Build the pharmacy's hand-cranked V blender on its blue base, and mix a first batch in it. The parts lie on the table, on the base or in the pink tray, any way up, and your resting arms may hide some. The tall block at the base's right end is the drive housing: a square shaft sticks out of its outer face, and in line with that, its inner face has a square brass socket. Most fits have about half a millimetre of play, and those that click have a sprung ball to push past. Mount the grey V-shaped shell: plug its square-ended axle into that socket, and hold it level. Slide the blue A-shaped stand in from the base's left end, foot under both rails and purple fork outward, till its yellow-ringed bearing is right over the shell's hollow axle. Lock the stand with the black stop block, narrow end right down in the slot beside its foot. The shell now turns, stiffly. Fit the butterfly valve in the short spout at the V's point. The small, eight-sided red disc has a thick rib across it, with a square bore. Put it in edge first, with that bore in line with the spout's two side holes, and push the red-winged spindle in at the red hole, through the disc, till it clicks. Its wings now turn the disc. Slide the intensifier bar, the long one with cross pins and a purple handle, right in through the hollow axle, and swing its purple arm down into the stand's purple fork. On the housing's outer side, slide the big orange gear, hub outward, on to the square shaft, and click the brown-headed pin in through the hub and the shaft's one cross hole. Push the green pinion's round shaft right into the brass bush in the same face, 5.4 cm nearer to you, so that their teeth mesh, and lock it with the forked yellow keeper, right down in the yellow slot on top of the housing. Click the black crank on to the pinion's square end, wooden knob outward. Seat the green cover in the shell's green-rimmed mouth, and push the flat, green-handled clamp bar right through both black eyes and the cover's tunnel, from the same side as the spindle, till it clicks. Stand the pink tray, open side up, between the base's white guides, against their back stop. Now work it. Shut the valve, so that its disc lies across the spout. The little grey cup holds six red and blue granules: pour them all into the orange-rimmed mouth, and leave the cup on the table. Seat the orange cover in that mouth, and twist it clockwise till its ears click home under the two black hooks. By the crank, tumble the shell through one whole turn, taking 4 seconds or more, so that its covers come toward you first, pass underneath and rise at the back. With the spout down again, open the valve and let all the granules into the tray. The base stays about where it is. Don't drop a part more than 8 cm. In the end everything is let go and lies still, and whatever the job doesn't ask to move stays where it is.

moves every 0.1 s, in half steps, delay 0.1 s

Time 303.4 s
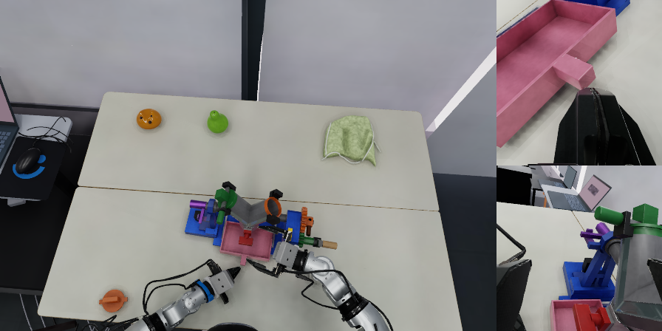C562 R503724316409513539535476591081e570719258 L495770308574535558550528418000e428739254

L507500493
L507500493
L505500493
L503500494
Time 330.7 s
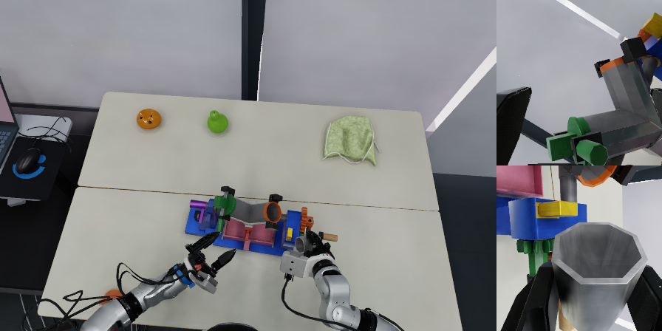C562 R538723316478560577520426564039e574711251 L488721314581477554542587475081e418718262

R504518470498500542490
R506524471495500546490
R513538466494502556490
R518550462491504563490
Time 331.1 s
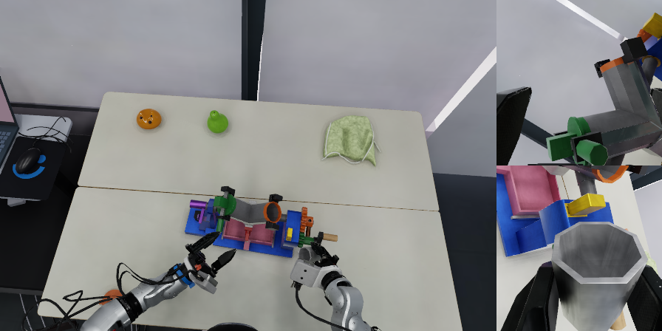C562 R541731310463555575545439566039e571724239 L488721314581477554542587475081e418718262

R522566459488504571490
R520572462489502573490
R519580468490502571490
R516582474490500567490
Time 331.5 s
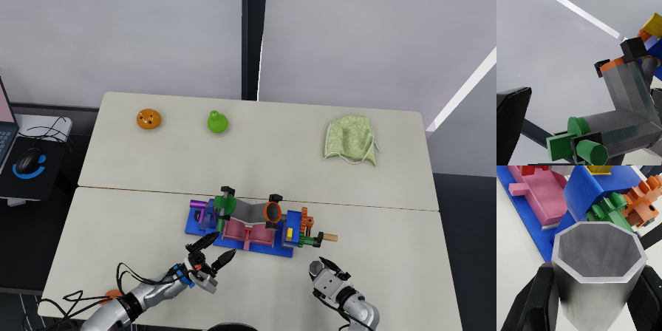C562 R546743305449543575568466565039e563735228 L488721314581477554542587475081e418718262

R510578483492498557490
R505578491491498551490
R502572502494498540490
R501570508495498532490
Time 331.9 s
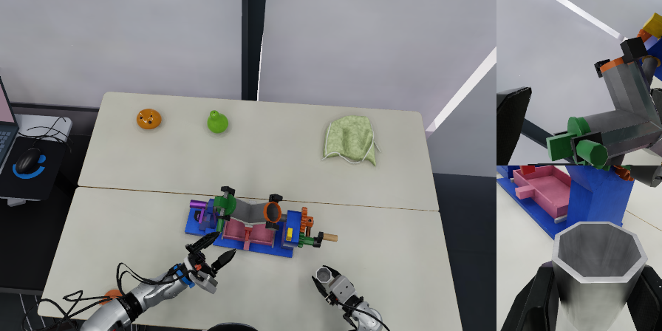C562 R550758305441530575576491564039e557741228 L488721314581477554542587475081e418718262

R498564512497498522490
R498562512498496514490
R493554503499496506490
R493548495
